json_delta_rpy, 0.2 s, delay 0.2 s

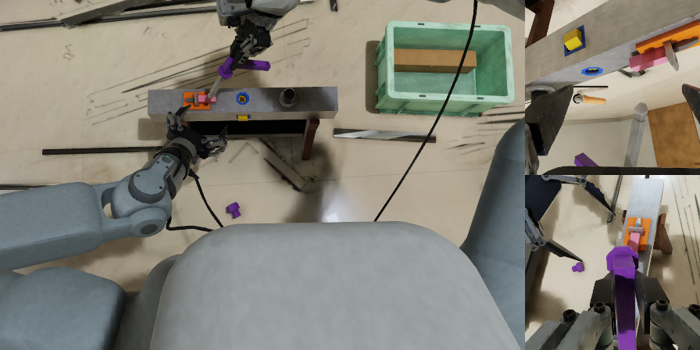R 445 79 439, -30 46 -84, 95 26 -19, 16. L 370 139 338, 71 -29 -65, 47 87 13, 88. Camera 101 26 1196, 16 0 -99, -2 -100 0

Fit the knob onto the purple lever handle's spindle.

{"right": {"position": {"x": -3.3, "y": -1.8, "z": -3.9}, "rotation": {"roll": -2.3, "pitch": -5.0, "yaw": 12.1}, "grip": 0.00}, "left": {"position": {"x": -21.6, "y": -6.3, "z": -41.5}, "rotation": {"roll": -0.4, "pitch": 9.9, "yaw": 8.4}, "grip": 0.88}}
